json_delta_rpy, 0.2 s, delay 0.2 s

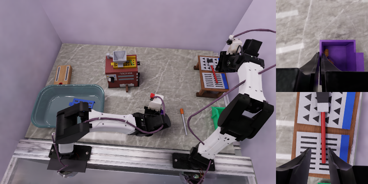R 451 -436 192, 70 7 -71, 10 -99 0, 29. L 217 -101 75, 82 -20 -54, -21 -98 5, 3. Camera -104 -37 849, 49 3 -87, 7 -100 1

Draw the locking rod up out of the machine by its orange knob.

{"right": {"position": {"x": -0.3, "y": -1.1, "z": 0.2}, "rotation": {"roll": 0.0, "pitch": 0.4, "yaw": -0.5}, "grip": 0.35}, "left": {"position": {"x": -0.5, "y": -0.9, "z": -5.7}, "rotation": {"roll": -0.3, "pitch": 0.0, "yaw": 0.0}, "grip": 0.00}}
